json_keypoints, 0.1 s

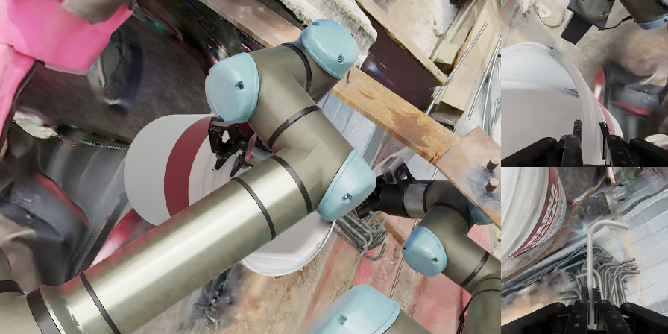R 639 4 94, -5 69 -72, 95 -19 -24, 6. L 466 193 380, -37 30 -88, -26 87 41, 21. Camera 189 -23 1242, 32 19 -93, 52 -85 0
{"right": {"points": [644.7, -78.8, 180.2, 626.7, 7.0, 97.2, 651.6, 2.0, 90.8]}, "left": {"points": [510.2, 156.3, 485.8, 460.9, 210.6, 388.7, 471.8, 174.7, 371.8]}}

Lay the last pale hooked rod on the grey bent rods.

{"right": {"points": [652.0, -67.0, 172.7, 632.9, 12.4, 84.2, 651.9, 8.7, 79.0]}, "left": {"points": [510.3, 156.3, 485.7, 463.6, 201.6, 384.4, 469.0, 183.9, 376.0]}}
